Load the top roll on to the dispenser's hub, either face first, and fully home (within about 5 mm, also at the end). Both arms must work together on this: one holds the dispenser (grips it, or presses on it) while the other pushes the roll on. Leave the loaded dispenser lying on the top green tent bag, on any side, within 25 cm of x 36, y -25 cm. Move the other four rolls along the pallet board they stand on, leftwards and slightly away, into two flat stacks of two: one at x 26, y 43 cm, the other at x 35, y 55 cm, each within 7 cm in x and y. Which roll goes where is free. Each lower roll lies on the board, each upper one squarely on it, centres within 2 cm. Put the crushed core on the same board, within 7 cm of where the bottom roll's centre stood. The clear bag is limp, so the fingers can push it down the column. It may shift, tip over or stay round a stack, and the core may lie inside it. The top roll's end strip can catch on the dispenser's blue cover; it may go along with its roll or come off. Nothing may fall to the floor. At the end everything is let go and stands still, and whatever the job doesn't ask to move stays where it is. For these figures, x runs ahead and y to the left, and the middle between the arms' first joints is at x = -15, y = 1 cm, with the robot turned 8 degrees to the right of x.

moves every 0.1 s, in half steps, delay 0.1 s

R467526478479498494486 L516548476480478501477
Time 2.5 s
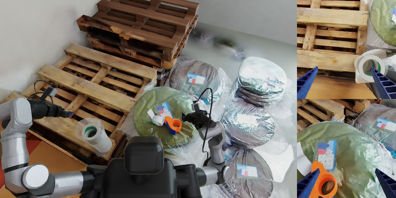C557 R566749383480559578596498526104e594749289 L382690356518584551593502464103e394651266

R432550456459496489486 L532596455459454501478
R416556447454494486478e522426564 L541622440451448502465
R416556447454494486484e513422569 L541622440451448502476
R427568453450492483477 L541620440451448502464
R430574460450492485484 L541620440449448502475
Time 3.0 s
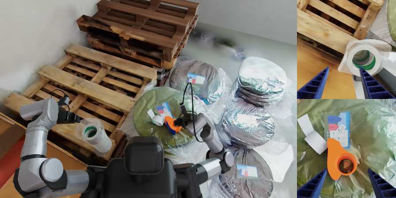C557 R549762371485585551596500529074e596737301 L390714345502597523600497506056e406644269

R448590483461496491488e468484557 L524572464469470501486
R469602503471498493495e475498530 L506524487490494500500e487504508
R491566505485500495500 Le477506490
R496520501 L504498501
hold
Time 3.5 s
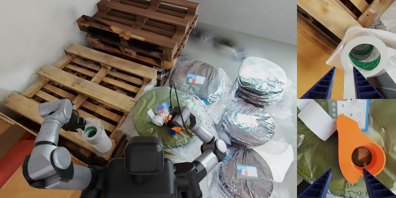C557 R540781368489596527595502531059e589735313 L394726339499600506597500524036e411643277

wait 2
R498534510500498498500 L498534500
R495568517 L496568497
R490574509 L499574492
R493558507e505494497 L501560492e474510508
R495530505498498502460e512478502 L499532496498498500464e476510500
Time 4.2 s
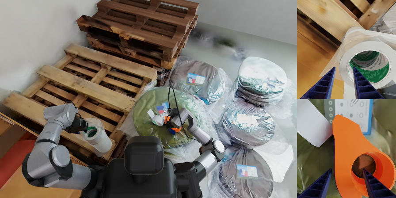C557 R539792372490596527595501532059e588738312 L393737339498600506597500524036e409643278

R504510501498498500460 L504510499500500498464
R500502500500500500470 L502500500502500500478
R500502498500500500479 L500500500500500500484
R500500498500500500479 L498500500500500500484
R500500498500500500479 L498500500500500500484
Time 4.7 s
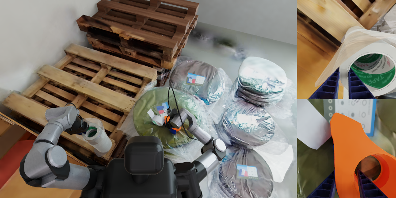C557 R539794372489596527594501533037e589735313 L394740338499600506597500524017e406644278

R498460498 L500472500
R496420497 L500442500
R475398502489504518490e506438527 L499426506
R454400496475510538490e504438527 L499426506
R445400501469518550490 L505426505e500498488
R434404497464518555490 L511426508e502498490
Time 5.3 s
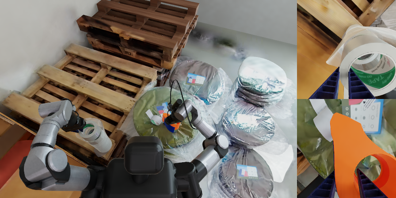C557 R532774370472595515593523527037e589726317 L394725338499600505597500524017e407644274

R428404494462518558490 L540434513514512488490
R426400494462518558490e489480518 L568442516522520475490
R424398491462516557490e491480515 L581446514525522470490
R428398494463516551490 L581450516525522470490
R426402492461514550490 L583450514525522472490
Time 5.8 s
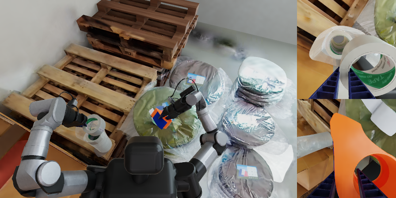C557 R513748367429570493570571497037e585723322 L407710340517597518598481511017e403645267

R428404492461512550490 L585452514525522472490e483512471
R436416493455510549490 L585452514525522472490e482512477
R442422492449508548490 L581454512523522471490
R444424493445508548490e480540499 L585452512525522472490
R444420493447506550490e481548491 L585450512525522472490
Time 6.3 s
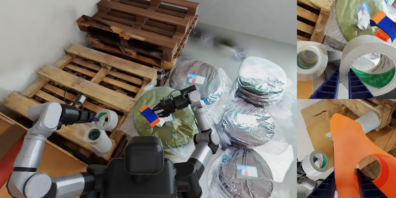C557 R497727365407532482536585462037e579729325 L426699344542585531591459488017e397649261

R443422490447506548490 L585462512525524472490
R439418488447506548490 L585474514525522472490
R439414488447506548490 L573500514518516479490
R438412485447506550490 L560518516511512484490
R464448486471502530490 L535516508506508491490
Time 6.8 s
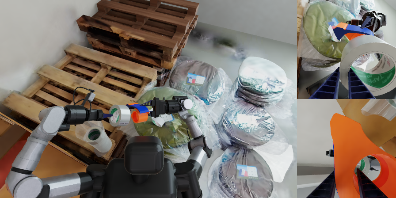C557 R480703364404475489494559420037e573744320 L448693348567564537574445462017e388655261

R490484488494498509490 L512506502
hold
hold
hold
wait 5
L504508501
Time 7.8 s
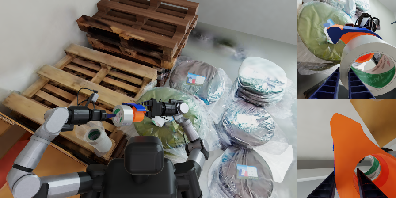C557 R477699362406466491489552415037e570750318 L451694349570562536571443459017e386657263

L508518501502500498490
L514526502
L519524505
L520520512
L520516514
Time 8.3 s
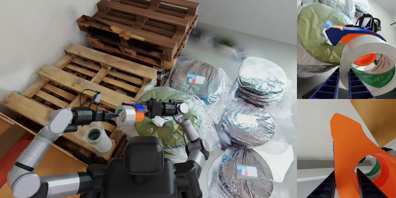C557 R477699362406466491489552415037e570750318 L454698351571560537571443458017e385657264

L515512509
L512512504
L508508501
L502504498
hold
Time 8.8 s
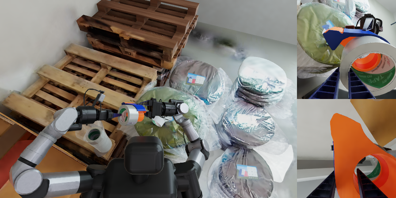C557 R477699362406466491489552415037e570750318 L457700353570560537571443458017e386656267

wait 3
L512512504
L523522510
L529528511
L529526511
L517516505500500502514
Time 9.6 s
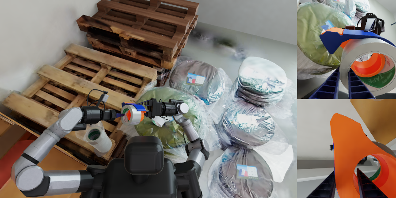C557 R477699362406466491489552415037e570750318 L462704355571560537571443458017e387655270

L506506501500500502508
L500502500500500500505
L500502500
L500502500500500502483
L500504500500500502483
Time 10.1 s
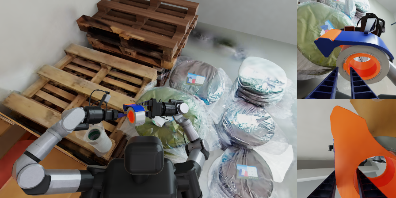C557 R477699362406466491489552416036e570750318 L463705355570560537571443458020e387655271

L504510503500500500491
L505514505
L504512501
L502506500
L489494494500500502516
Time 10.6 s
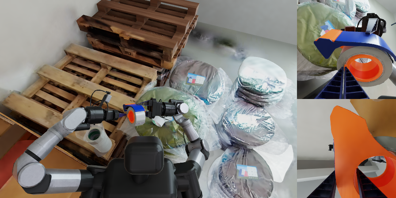C557 R477699362406466491489552415036e570750318 L464706356570560537571443458005e387655272

L477484490500500502516
L454462482500500502525
L437448475500500500517
L458462487502498500509
L486488500
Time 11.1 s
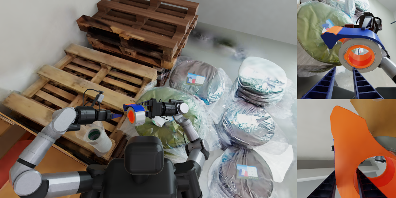C557 R477699362406466491489552415036e570750317 L455699351571561537571443458035e386656266

L498502500
L498504502
L498504502
L498504500
L498502500
L498502502
L496504501
L496504501
L498504500
hold
L498502500
R544534505503508492490 L460534495495478519500
R586566508509514485490 L420562491488456536500
R607584516509518481490 L407574486486450544500
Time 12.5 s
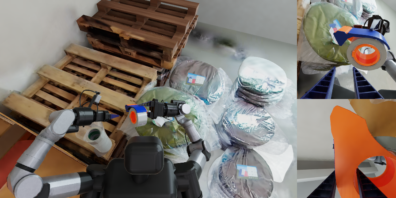C557 R480701362406467492489554416036e572750316 L452700351565564541576446464035e388655262

R603582515509518481490 L407574486486450544500
R605582516510520479490 L407576484486448544500
R605584514512520480490 L405578484484448544500
R605584516511518482490 L404578482484448546500e611472517
R605584516509518481490 L406576480484450546500e575480537
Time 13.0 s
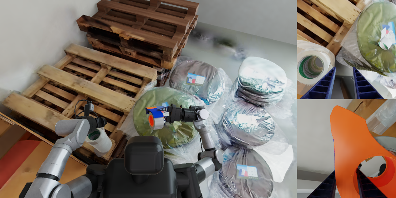C557 R507722365401484505486564425036e587749303 L428718349513585551597479511035e417644251

R607582516507520481490 L450546485489474527500
R607582514507520481490 L489516494495496507500
R605584514509518481490e514496480 Le475502502
R605586514509518481490e508496487 Le465504502
R587590511509518483490
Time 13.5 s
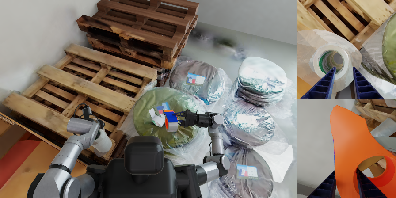C557 R536745369402500521486575435036e593747295 L416727346485588544594500533035e423641256

R570596508507518483490
R546598502507516485490
R529600499506514487490 Le465506502
R512562498501508492490 Le465506502
R504520499
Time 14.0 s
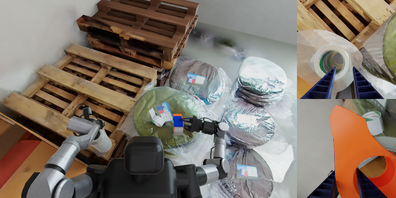C557 R549768370407511535488581443036e593749292 L416727346485588544594500533035e419642257

hold
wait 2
R496524497 L502548502
R494546499 L501596506
R488548498 L499622494
R486534500 L498618489
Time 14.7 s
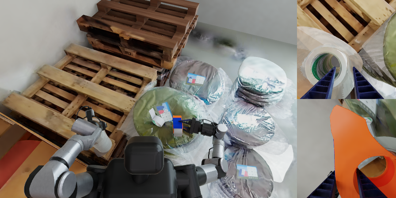C557 R548774370407512536488581443036e591750292 L417739348485588546595499532035e421641262

R486522500 L496592487
R484518499 L494568487
R490512498500498500527 L497534493498498502465
R494508497500498500527 L501516494498500500465
R500506498498500500521 L500504498498500500479
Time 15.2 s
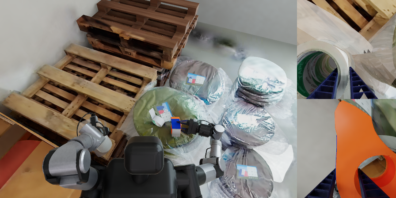C557 R546778371407511536487581443049e589752294 L416755348484588545594500533020e428640276

R499508496 L499504496498500500483
R499508496 L499456496498500500483
R498506498 L499408496500500500483
R500506498 L500382512e434512410
R500506498 L494384513504498499490e460514436
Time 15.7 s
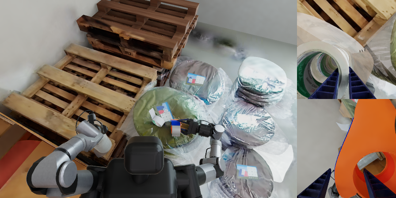C557 R546778371407511536487581443061e589752294 L416744346484589543594501533018e419640268

R525504496 L445430537502474500490
R550500494e511470530 L407478559502454500490
R561490496e515462533 L383508559500446500490
R558486495 L382508561500448500490
R537440498 L387524558500448500490
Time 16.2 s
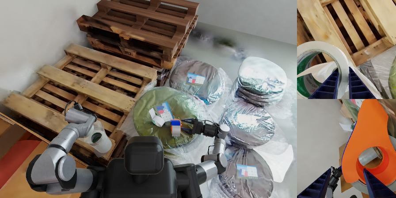C557 R555776370407510535487581443061e592747297 L397733357472589537580500560018e417641274

R516402499 L393540557500450502490
R505386493 L411572544500460502490e521530619
R503388492 L427596538500470502490e523542617
R503436494 L431608527498472502490
R501486496 L433610527498472502490
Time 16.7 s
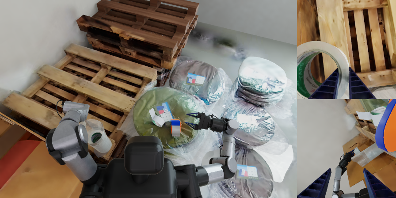C557 R559752370407510536487580442061e599739291 L377747369461588526555499583018e420647300

R500510498 L438610530498472500490
R500508498 L438610532500472500490e498596599
R500508498 L436608534500474502490e495606590
R500508500e506490499 L432606531497474504490
R500508500e506488499 L434608531498474502490
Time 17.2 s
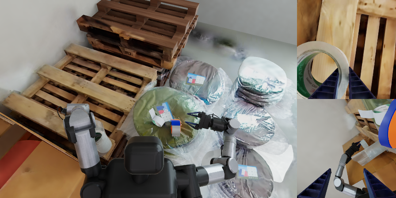C557 R559750370407511536487581443061e600738291 L361775377456589515531499595018e418669325

R500510498 L437610534500474502490
R500508498 L462566520500484502490
R502506498 L487520506
R502506498 L497496506
R502506498
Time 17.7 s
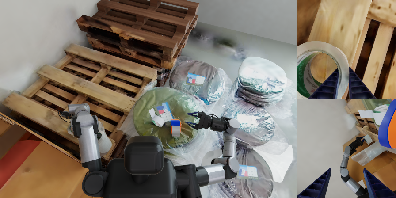C557 R559750370407511536487581443061e601737290 L350794382454589506515501599018e412693335

R500506498
R500506498
R500506498
R502506498
R502506498
R502504498
R500504498
R500504498
R500504500
hold
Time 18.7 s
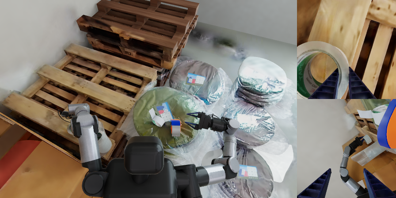C557 R559750370407511535487581442061e601737290 L349794382454588507515500599018e412693335

hold
L498514500
L496530497
L498538498
L500536500
L500520502500500500519
L500508500500500500519
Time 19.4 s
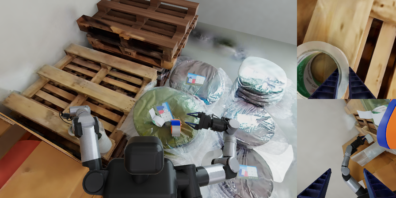C557 R559751370407511536488581442061e601737290 L349800382454588506515501599018e412698336

L502500502502500500515
hold
L505460497
L507418495
L524390480501504496500
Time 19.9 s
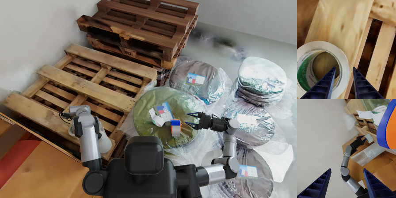C557 R559751370407511536488581442061e601737290 L349796382453588507515500599035e413694335

L542390456497506493500e544384467
L552390446497506493500e550384454
L552390444499506496500
L554392442499506494500
L556392445499506494500
